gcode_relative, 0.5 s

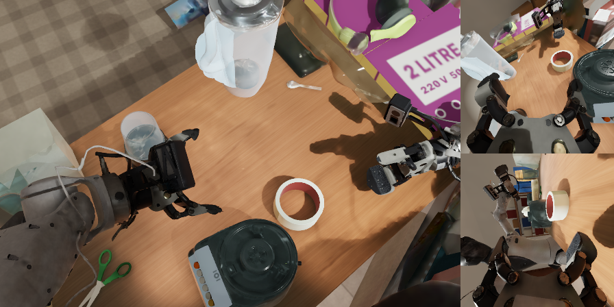R 342 -336 102, 27 95 -16, -5 -15 -99, 119. L 467 -66 186, -7 -95 -30, -92 18 -36, 120. Camera 205 45 847, 37 -21 -90, -50 -87 0

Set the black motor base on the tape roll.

T1 G91 G1 X0.0 Y0.0 Z0.0 A0.0 B0.0 C0.0 S120.2
T2 G91 G1 X-91.7 Y23.6 Z-13.9 A2.9 B5.3 C-22.6 S120.2
